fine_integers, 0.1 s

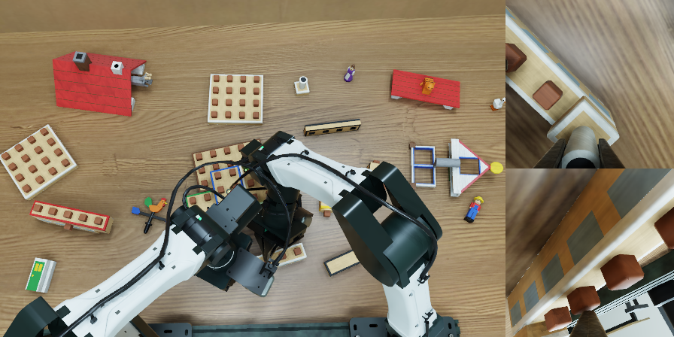R 156 0 57, -65 18 -74, -59 -74 33, 0. L 132 64 73, -13 -22 -97, -87 49 0, 17. Camera 34 36 906, 34 -1 -94, -3 -100 0
15569,-39,5672,26306,-10949,-10899,0,13240,6438,7334,14703,-25119,1892,1713

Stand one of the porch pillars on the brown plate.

15846,-1912,3368,25968,-10555,-9595,0,14145,4542,11691,14264,-25004,3806,0
